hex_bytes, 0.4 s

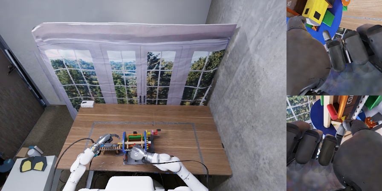R -82 1108 496, -11 69 72, 86 43 -28, 0, tips -62 -159 218, -63 -162 221, -35 -148 128, -15 -150 123, 1 -156 117. L -216 1126 583, 77 64 3, -3 0 100, 43, tips -61 144 221, -60 197 222, -27 155 120, -5 155 118, 13 161 109. Camera 1312, -1 71 70, 100 1 0

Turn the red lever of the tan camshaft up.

7F9804891800800800FFF800800800800800800800800800800800800800800800800800800800800800871800800800800800800800800800800800800800800800
